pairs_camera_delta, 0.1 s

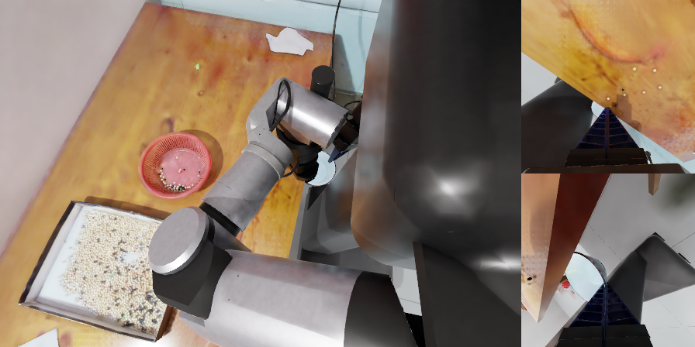R 211 -41 805, -42 52 74, 77 -22 60, 3. L 90 -13 686, 4 32 95, -49 -82 30, 2. Camera 689, 0 -34 -94

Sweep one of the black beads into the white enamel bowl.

R: position x=-6 y=+4 z=-2 rotation rx=-0.1 ry=-0.4 rz=-0.1 grip=-3 | L: grip=-1
